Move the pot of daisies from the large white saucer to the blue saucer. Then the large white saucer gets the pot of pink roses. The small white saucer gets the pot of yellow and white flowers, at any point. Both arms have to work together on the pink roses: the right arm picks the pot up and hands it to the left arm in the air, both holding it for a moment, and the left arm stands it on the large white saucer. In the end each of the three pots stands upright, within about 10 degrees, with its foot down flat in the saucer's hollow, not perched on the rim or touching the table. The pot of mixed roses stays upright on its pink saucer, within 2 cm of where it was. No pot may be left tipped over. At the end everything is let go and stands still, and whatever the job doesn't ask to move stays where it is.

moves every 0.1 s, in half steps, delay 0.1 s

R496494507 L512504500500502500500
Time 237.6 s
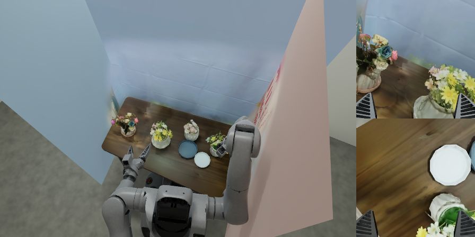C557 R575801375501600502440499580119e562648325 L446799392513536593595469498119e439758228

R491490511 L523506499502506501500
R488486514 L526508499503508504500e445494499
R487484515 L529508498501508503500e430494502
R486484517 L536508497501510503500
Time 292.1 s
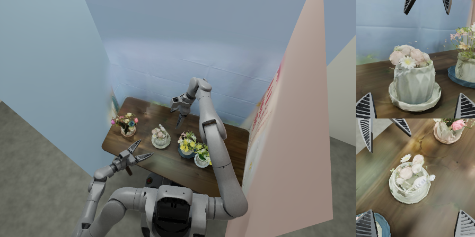C557 R497791433464593490473500596119e547690361 L452822401571526565568500426119e385766267

hold
hold
hold
hold
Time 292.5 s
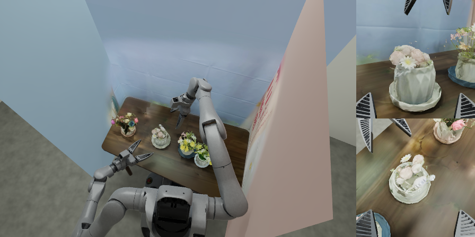C557 R497791433464593490473500596119e547690361 L452822401571526565568500426119e385766267

hold
hold
hold
hold
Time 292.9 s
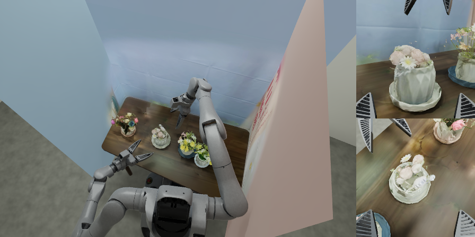C557 R497791433464593490473500596119e547690361 L452822401571526565568500426119e385766267

hold
hold
hold
hold
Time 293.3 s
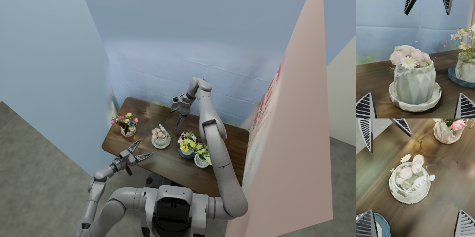C557 R497791433464593490473500596119e547690361 L452822401571526565568500426119e385766267

done
